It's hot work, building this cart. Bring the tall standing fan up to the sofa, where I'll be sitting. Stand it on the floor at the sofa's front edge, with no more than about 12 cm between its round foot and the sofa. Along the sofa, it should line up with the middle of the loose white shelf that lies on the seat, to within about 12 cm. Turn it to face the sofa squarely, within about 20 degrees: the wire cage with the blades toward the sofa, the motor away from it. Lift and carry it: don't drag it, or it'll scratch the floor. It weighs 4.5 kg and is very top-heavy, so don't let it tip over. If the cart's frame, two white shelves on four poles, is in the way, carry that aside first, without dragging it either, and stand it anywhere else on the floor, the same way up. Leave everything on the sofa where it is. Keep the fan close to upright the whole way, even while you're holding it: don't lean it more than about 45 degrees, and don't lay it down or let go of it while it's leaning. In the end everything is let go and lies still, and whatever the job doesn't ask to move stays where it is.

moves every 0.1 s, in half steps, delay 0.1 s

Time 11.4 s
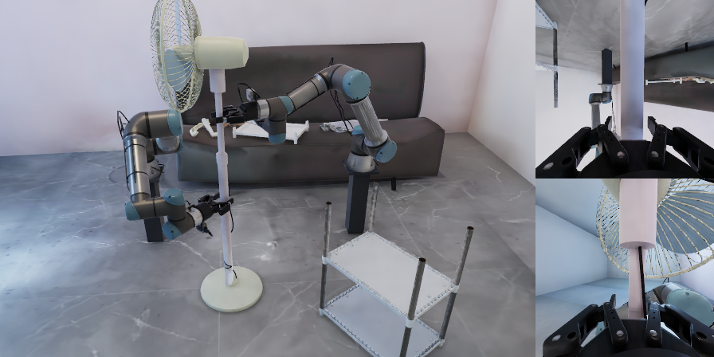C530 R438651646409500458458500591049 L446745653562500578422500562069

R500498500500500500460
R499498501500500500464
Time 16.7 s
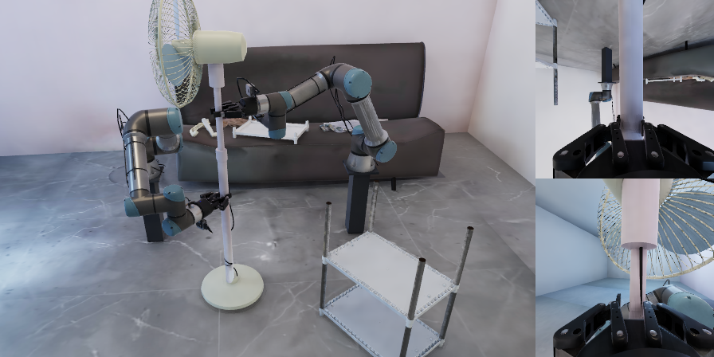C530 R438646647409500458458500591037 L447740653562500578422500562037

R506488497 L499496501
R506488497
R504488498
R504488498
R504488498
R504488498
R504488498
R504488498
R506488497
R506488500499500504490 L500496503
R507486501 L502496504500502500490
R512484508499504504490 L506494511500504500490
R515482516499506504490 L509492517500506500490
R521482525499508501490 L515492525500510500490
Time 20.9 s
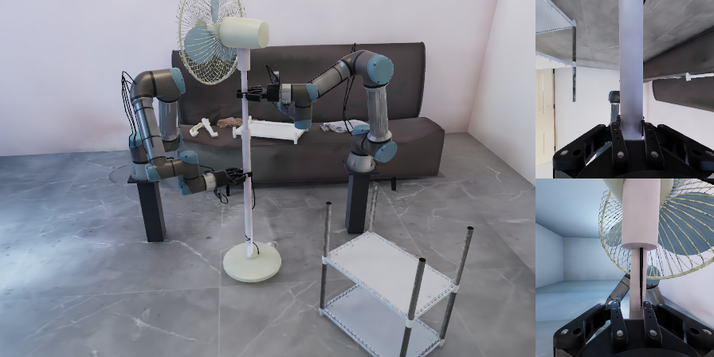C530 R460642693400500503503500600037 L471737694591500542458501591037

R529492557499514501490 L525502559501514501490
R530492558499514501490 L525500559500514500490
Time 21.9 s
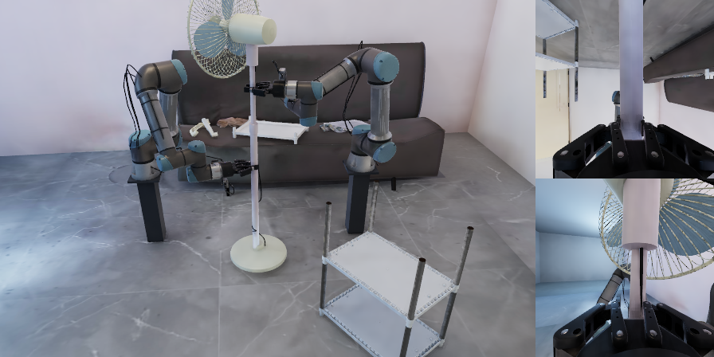C530 R468642712402500519519499598037 L479736711596500528472501596037

R532494571499516501490 L527498571500516500490
R531494572499516501490 L527498571501516499490
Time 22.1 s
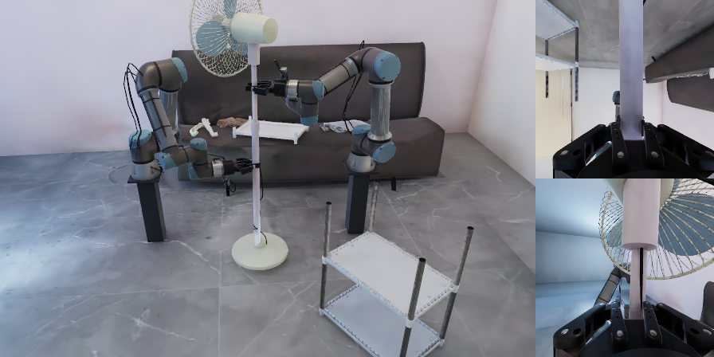C530 R469642716402500522522499598037 L481736715597500524476501597037

R531494572499516501490 L525498573501516499490
R531494572499516501490 L525498573501516499490
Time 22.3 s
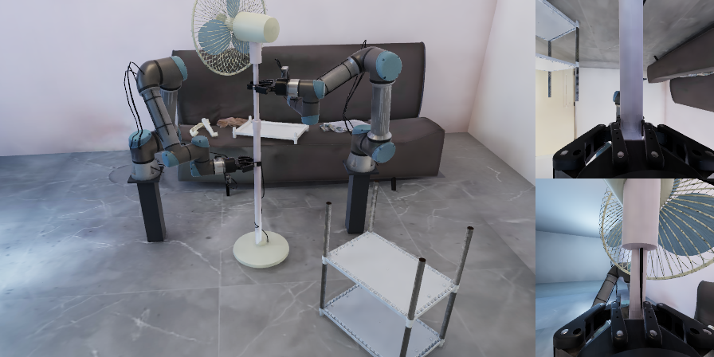C530 R471641720403500525525499597037 L482736719598500521479501598037

R531494572499516501490 L525498573500514500490
R530496571499516501490 L525498573500514500490
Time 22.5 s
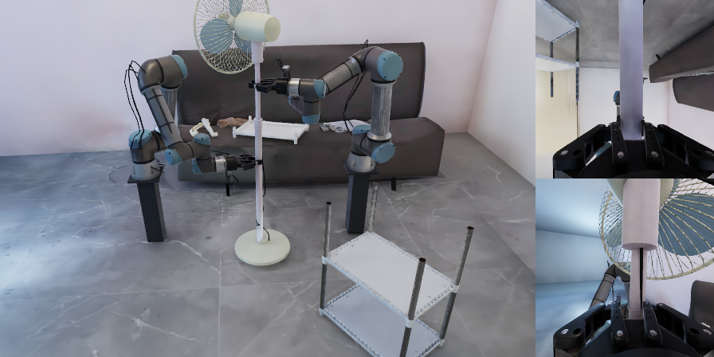C530 R473641725404500529529499596037 L484736723599499517483501599037

R528496573499516501490 L525498573500514500490
R527496571499514501490 L523498573500514500490
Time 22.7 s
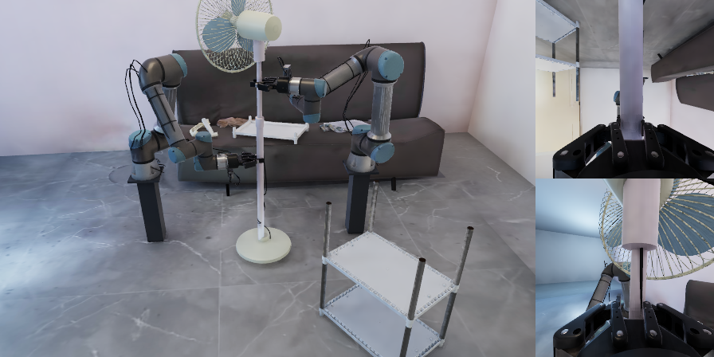C530 R475641729405500532532499595037 L486736727599499514486501599037

R527496571499514501490 L523498573500514500490
R527496568499514501490 L524498571500514500490
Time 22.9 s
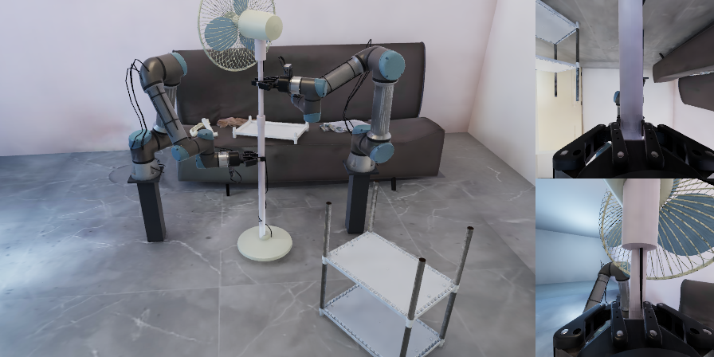C530 R476641734406500535535499594037 L487736732599500511489501599037

R527496568500514503490 L522498570501514499490
R525498567500514503490 L522498570501514499490
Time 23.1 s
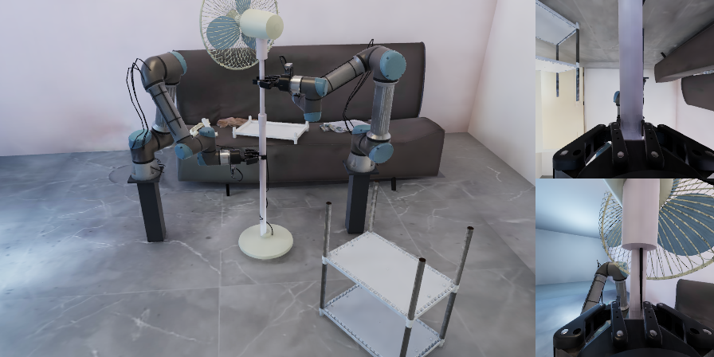C530 R478641738408500538538500592037 L489736736600500508492501600037

R525498567500514503490 L521498569500514497490
R525496567499514501490 L521496569500514497490
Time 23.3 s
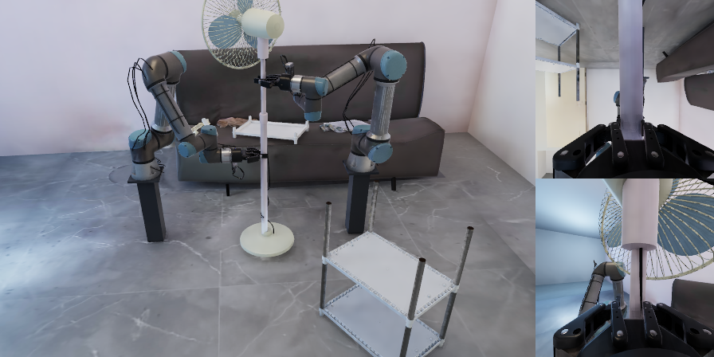C530 R479641743409500541541500591037 L490736740600500505495500600037

R525496567499514501490 L519496567499514499490
R524498566500514500490 L519496567500514500490
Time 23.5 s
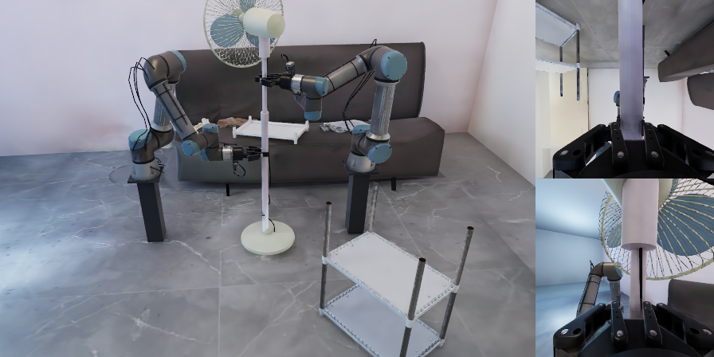C530 R481641747410499544544500590037 L491736744600499501499500600037

R524500566500514500490 L519498567500514500490
R522500564500514500490 L522498567500514500490
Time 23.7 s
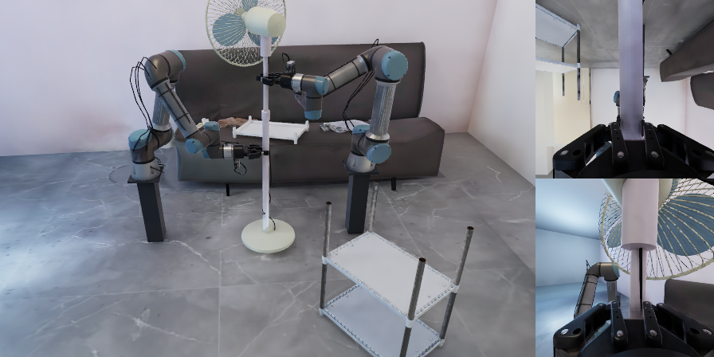C530 R482641751412499547547500588037 L492736747600499498502500600037

R521500566500514500490 L522498567500514500490
R521500566500514500490 L521498566500514497490
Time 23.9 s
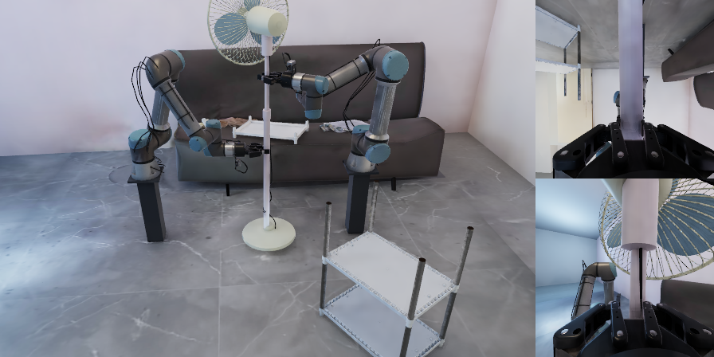C530 R483641755413499550550500587036 L494736751600500495505500600037

R519500564500514500490 L519498567500514497490
R521500566500514500490 L519498567500514497490
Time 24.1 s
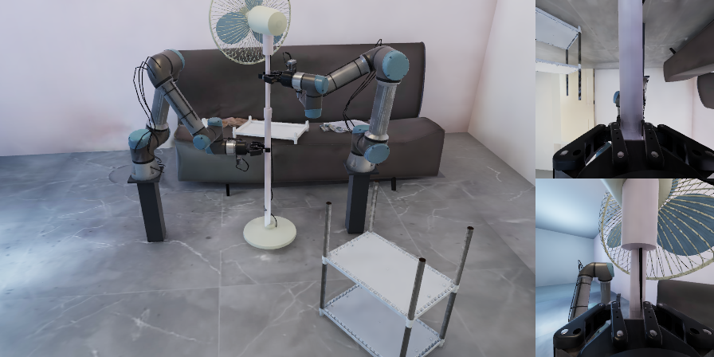C530 R485641759415499552552500585036 L495736755600500492508500600037

R521500566500514500490 L521498569501514499490
R519498564500514500490 L519496567501514499490
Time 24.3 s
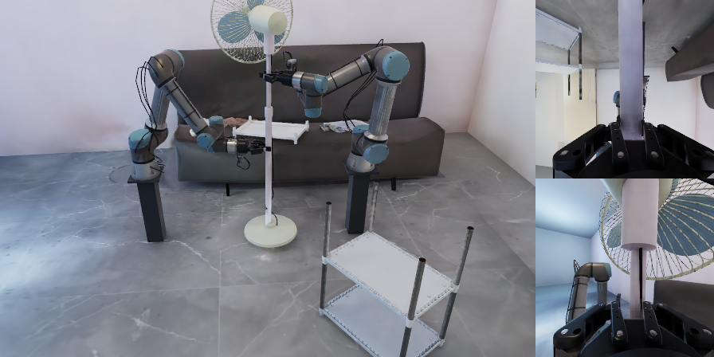C530 R486641763416499555555500584036 L496736759599499489511500599037

R519500562500512500490 L518498566500512500490
R516500553500512500490 L515498557500512500490
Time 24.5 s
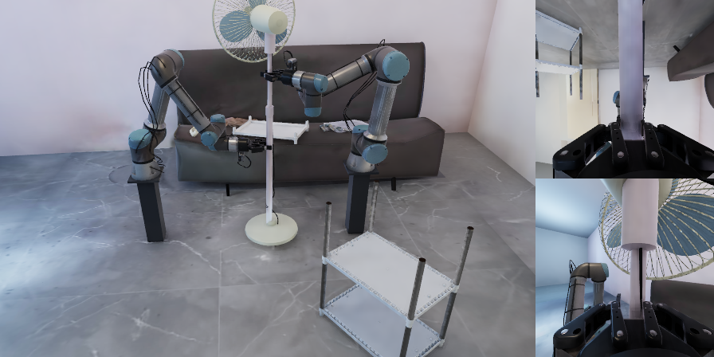C530 R487641767418499557557500582036 L497736763599499486514500599037

R514500546500510500490 L513498550500510500490
R510500534500508500490 L510498539501508499490
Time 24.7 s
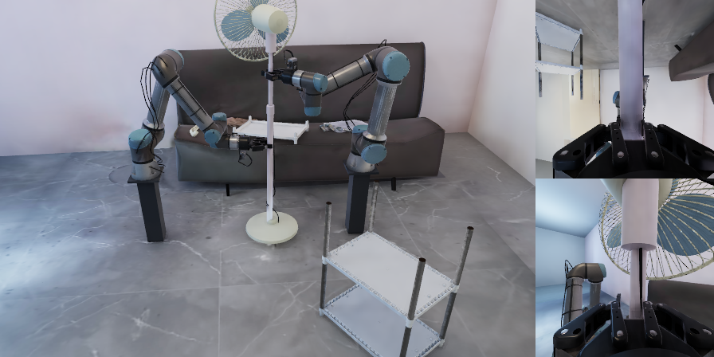C530 R488641771420499560560500580036 L498736766599499483517500599037

R507500525 L508498529
R503500514 L508498521
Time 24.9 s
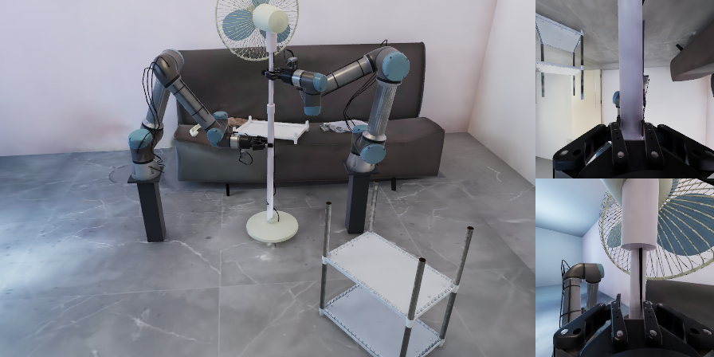C530 R489641774421499561561500579036 L498736768598500481519500598037

R502500507 L506496514
L505496510
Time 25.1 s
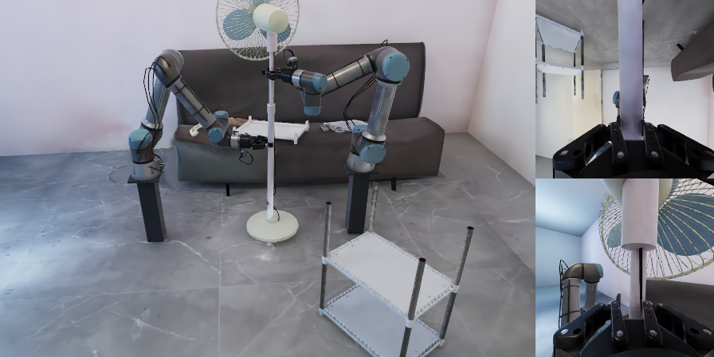C530 R489641775422499562562500578036 L499736769598499480520500598037

L505496507
L503496506
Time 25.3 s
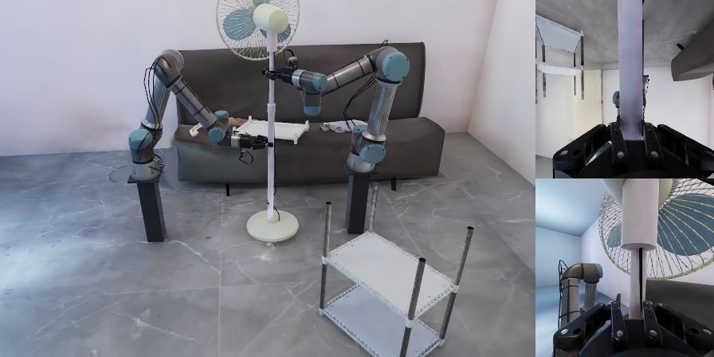C530 R489641775422499562562500578036 L499736770598499480520500598037

L503496506
L502496504
L502496504
L502496504
L502496504
L502496504
L502496504
L502496504
L502496504
R500498500 L503496508
R500498503 L505496510
R503498511500502500490 L505496518499502499490
R506500520 L508496524499504499490
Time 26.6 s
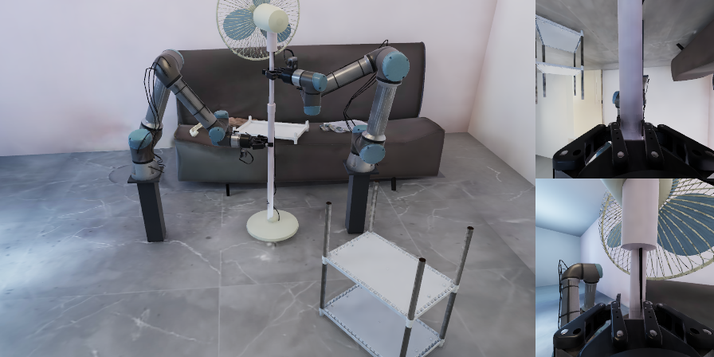C530 R489641776422499562562500578036 L499736770598499480520500598037

R508500532499506501490 L510498536499508499490
R510500542500510500490 L513498548499510499490
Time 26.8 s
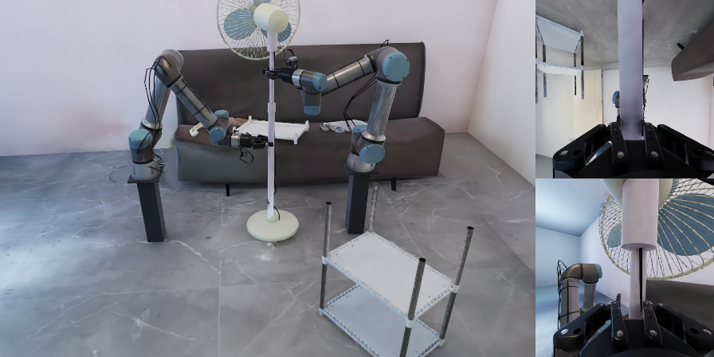C530 R490641777422499563563500578036 L499736771598499479521500598037

R513500553500512500490 L515498557501512499490
R515500560500514500490 L517498567501514499490
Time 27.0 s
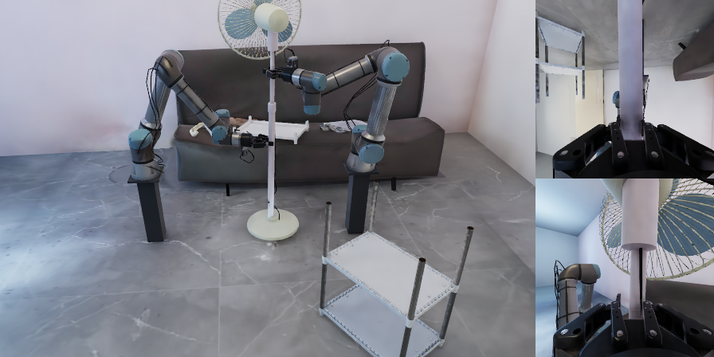C530 R490641779424499565565500576036 L500736774597499476524500597037

R517500567500514500490 L517498573501514499490
R517500573500516500490 L517498576501514499490
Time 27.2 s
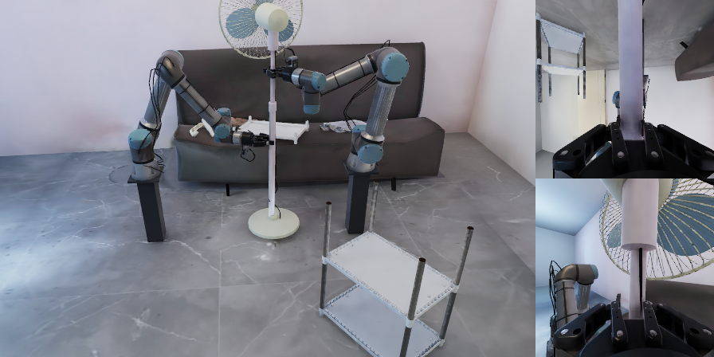C530 R491641783426499567567500574036 L501736777596499473527500596037

R517500576500516500490 L517498579501516499490
R517500579500516500490 L516498580501516499490
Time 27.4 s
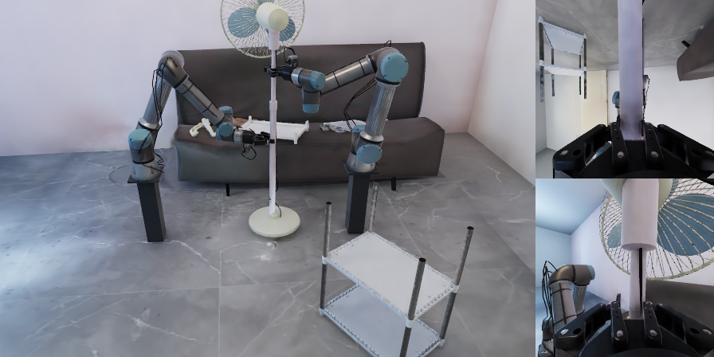C530 R492641788428499569569500572036 L502736781595499470530500595037

R517500579499518501490 L516498583501518499490
R517498581499518501490 L514498584501518499490
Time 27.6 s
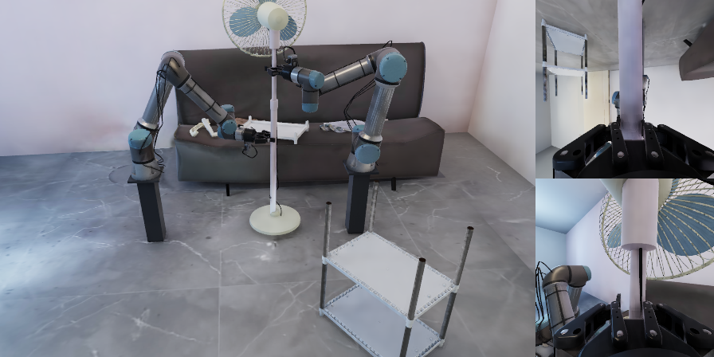C530 R493641792431500572572500569036 L502736786594500467533500594037

R517500581499518501490 L514498584501518499490
R517502581500518500490 L513500586501518499490
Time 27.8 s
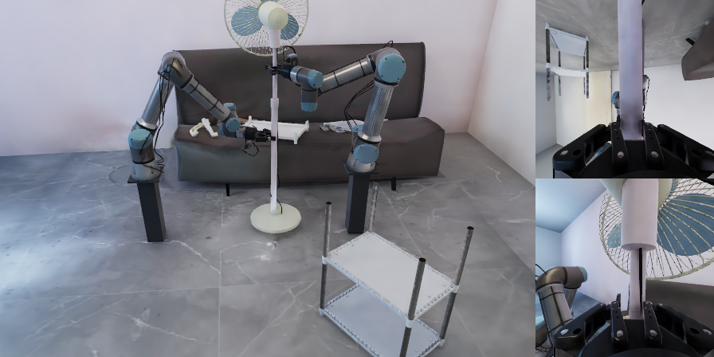C530 R495641797434500575575500566036 L503736790593500463537500593037

R514504582500518500490 L513502586501518499490
R514506582500520500490 L512506584501520499490
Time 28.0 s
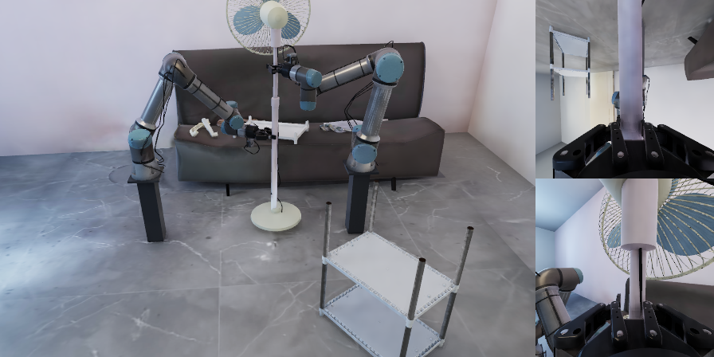C530 R496641803437500577577500563036 L504736795591500459541500591037

R513510580500520500490 L510510586500520500490
R510512580500520500490 L509512585500520500490
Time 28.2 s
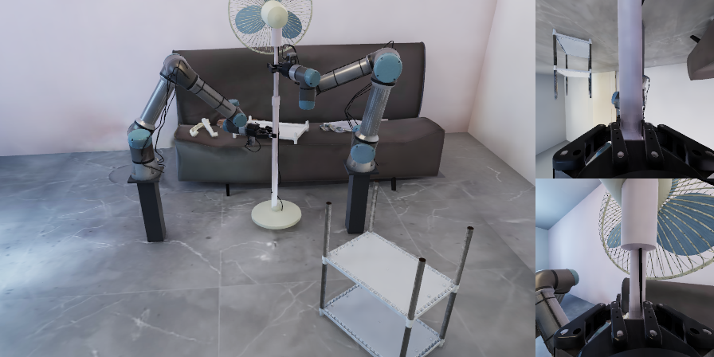C530 R497642808440500580580500560036 L505736800590500455545500590037

R509514579500520500490 L507514583500520500490
R509516579501518501490 L507516583500518500490
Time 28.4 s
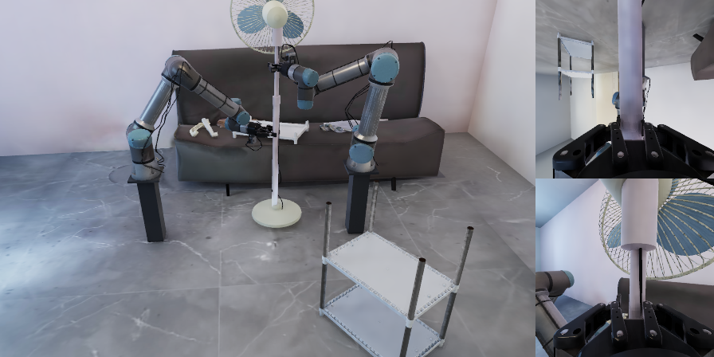C530 R498642813444500583583500556036 L505737804587500451549500587037

R507516575501518501490 L506516579501518499490
R507516569501518501490 L504516575501516499490
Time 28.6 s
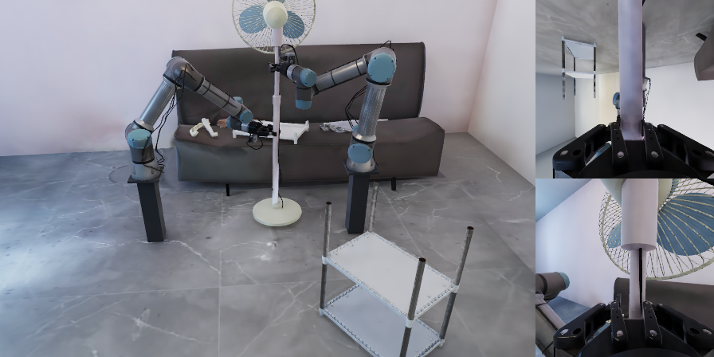C530 R498643817447500585585500553036 L506738809585500448552500585037

R505514559500514500490 L504516566501514499490
R503514552500512500490 L504514558501512499490
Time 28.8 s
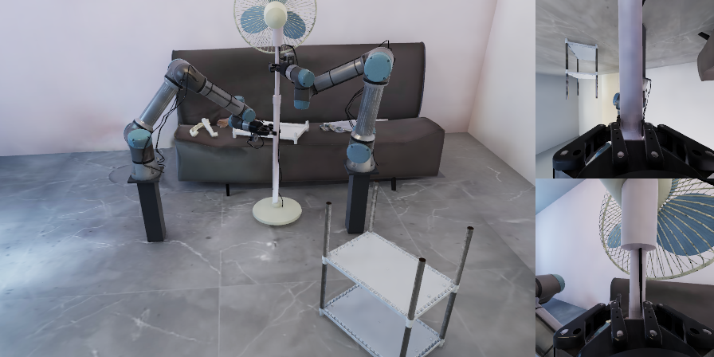C530 R499645822451499587587500549036 L506739813583500444556500583037

R501510540500510500490 L502512545501510499490
R501508528499508501490 L503508535500506500490
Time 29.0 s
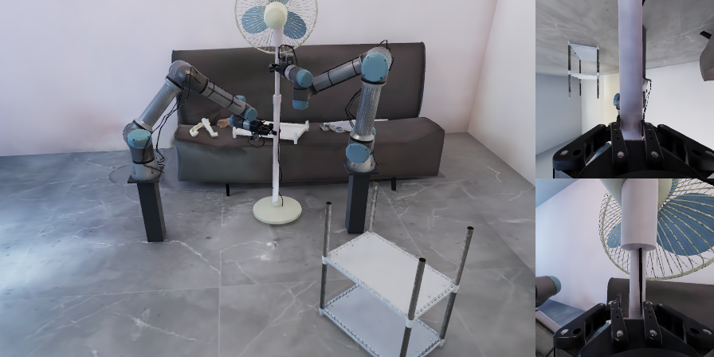C530 R499645825453499588588500547036 L506740816581500442558500581037

R499506518 L502508524
R497506509 L502508515
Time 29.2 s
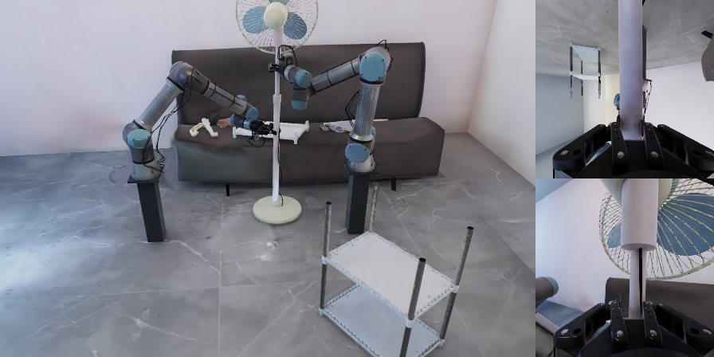C530 R500646827455500589589500545036 L506741818580500440560500580037

R497508503 L502508513
R497510500 L502510510
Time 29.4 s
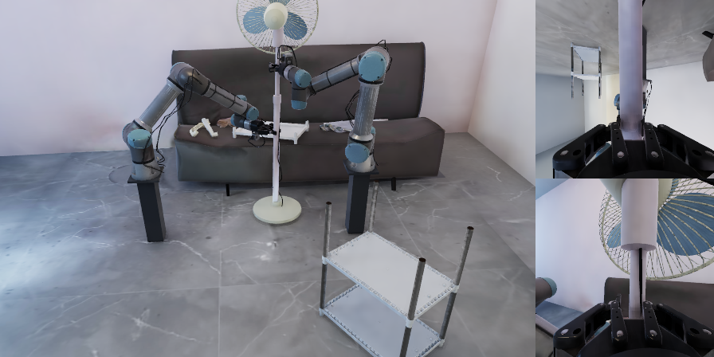C530 R500647828456500590590500544036 L506741819580500440560500580037

R497510500 L502512510
R497512497 L502514507
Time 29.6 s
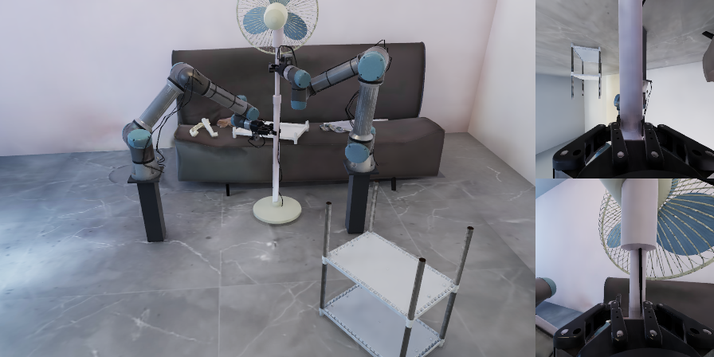C530 R500647828456500590590500544036 L506742819580500440560500580037

R497512497 L502514507
R497512497 L502514507
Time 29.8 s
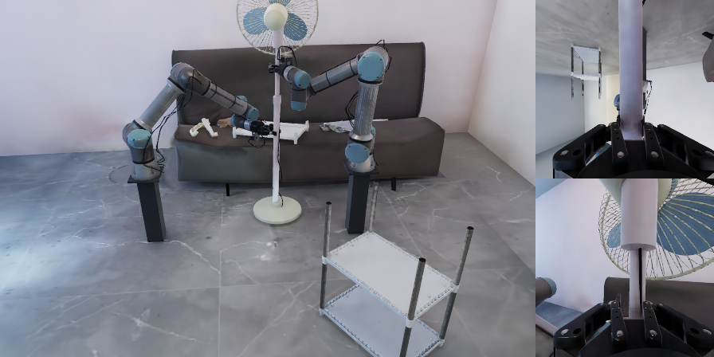C530 R500648828456500590590500544036 L506742819580500440560500580037

R497512497 L502512507
R497510497 L500512506
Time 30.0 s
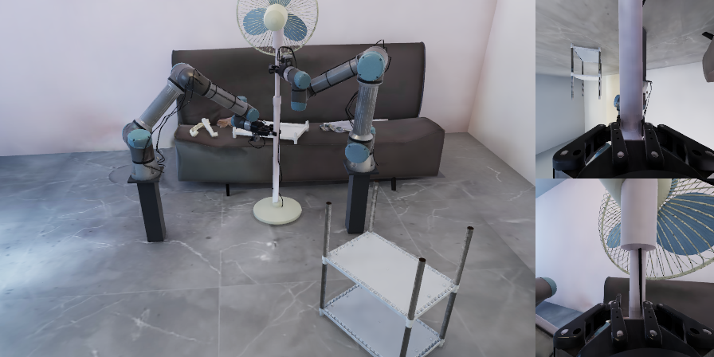C530 R500648828456500590590500544036 L506743819580500440560500580037

R496510499 L500512506
R496510499 L500512506
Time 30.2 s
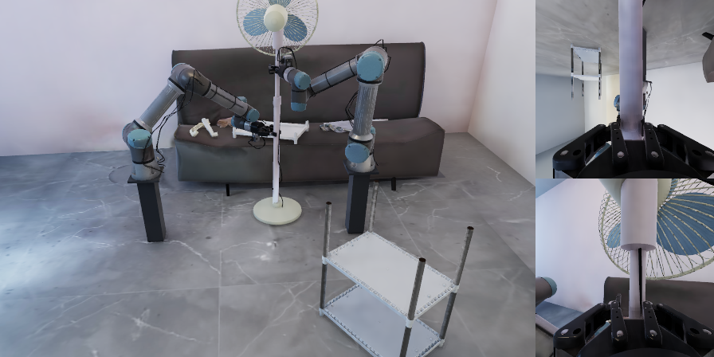C530 R500649828456500590590500544036 L506744819580500440560500580037

R496510499501498499490 L500510506
R496510499 L497510506
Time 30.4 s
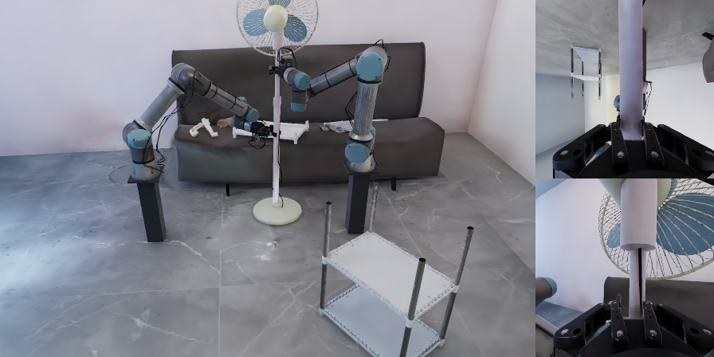C530 R500649828456499590590500544036 L506744819580500440560500580037

R496510499 L497510506
R494510497 L497510506
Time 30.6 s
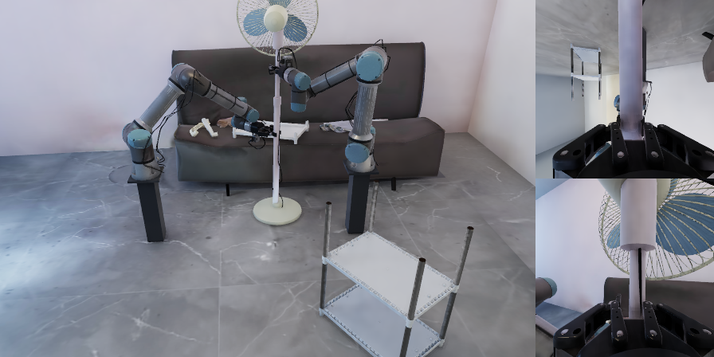C530 R500649828456499590590501544036 L506744819580500440560500580037

R496510499 L497510506
R496510499 L497510506
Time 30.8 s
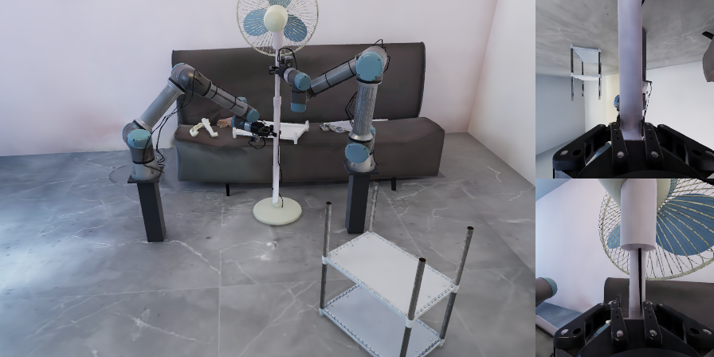C530 R500649828456499590590500544036 L506744819580500440560499580037

R496510499 L497510506
R494510500 L497510506
R494510500 L497510506
R494510500 L497510506
R494510500 L497510506
R496510499 L497510506
R496510499 L497510506
R496508499 L497510506
R496508499 L497510506
R496508499497500497540 L499510507499500501540
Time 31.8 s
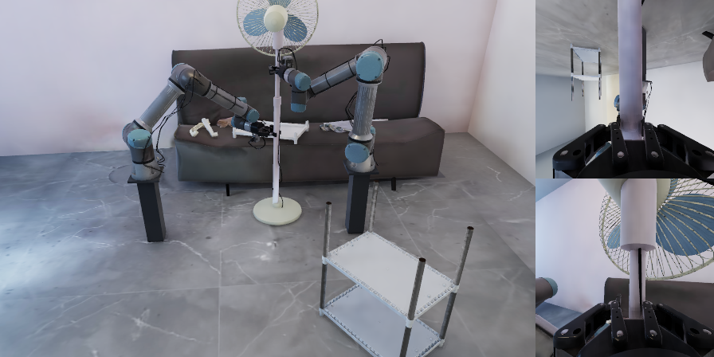C530 R500649828456498590590500544036 L506744819580500440560499580037

R496508499497500497540 L499510507499500501540
R496508499497500497540 L499510507499500501540
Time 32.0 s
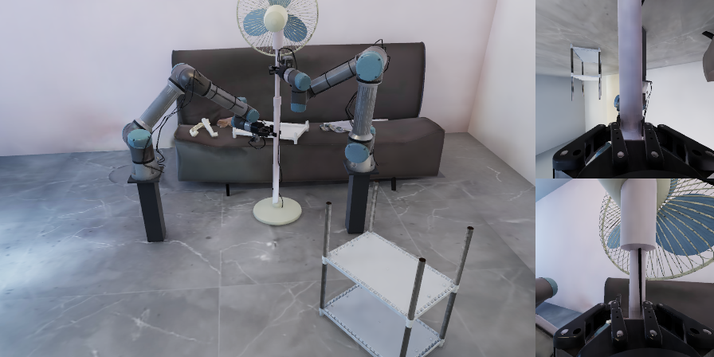C530 R500649828456499590590500544036 L506744819580500440560499580037

R497508500497500497540 L499510507499498501540
R497504500499500499540 L500508503499498501540
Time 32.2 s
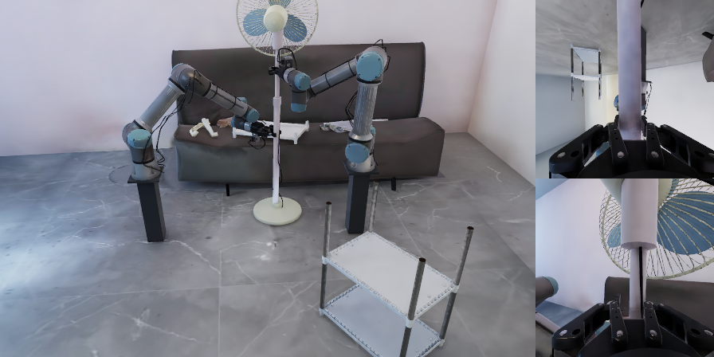C530 R499650828456500590590500544048 L506744820580500440560500580052

R500500500500500500531 L500508500500500500529
R500498500500500500515 L500508500500500500514
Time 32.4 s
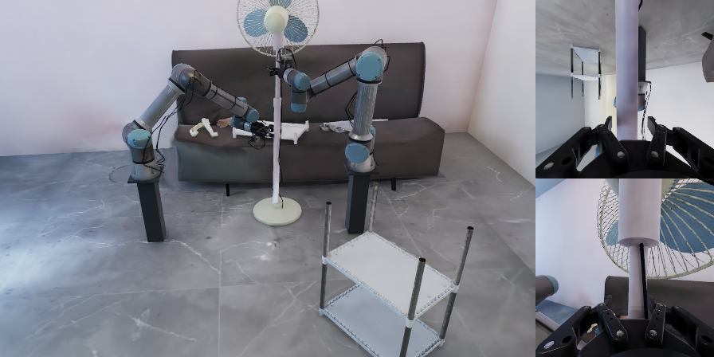C530 R499651828456500590590499544074 L506744820580500440560500580075

R501498499501500501512 L499506499500500500510
R501498499501500501510 L499504499
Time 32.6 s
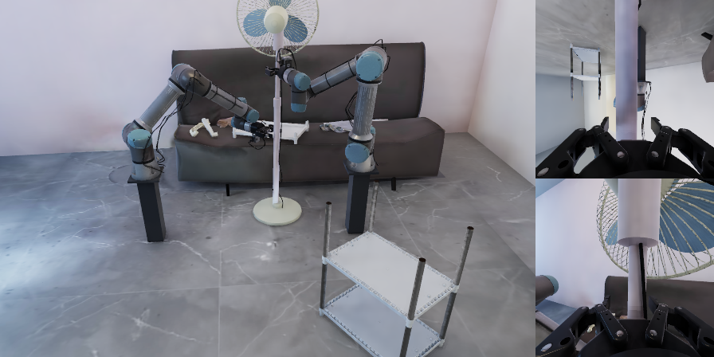C530 R499651828456500590590499544081 L506745820580500440560500580085

hold
hold
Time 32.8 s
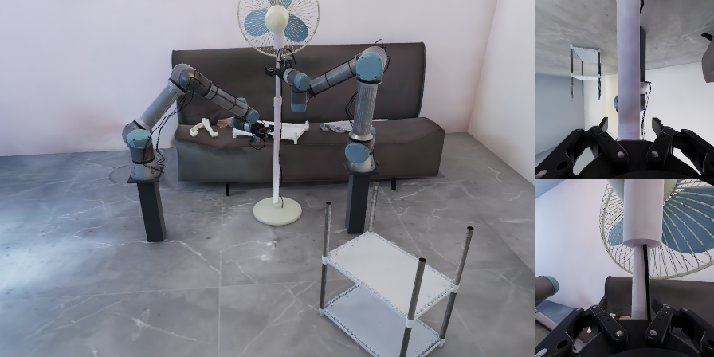C530 R499650828456500590590500544088 L506745820580500440560500580087

hold
hold
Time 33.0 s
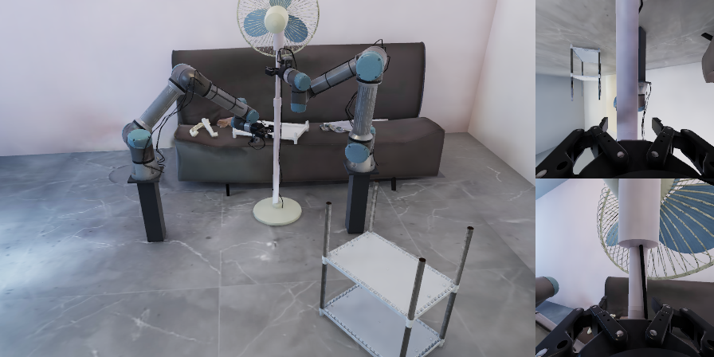C530 R499650828456500590590500544088 L506746820580500440560500580087

hold
hold
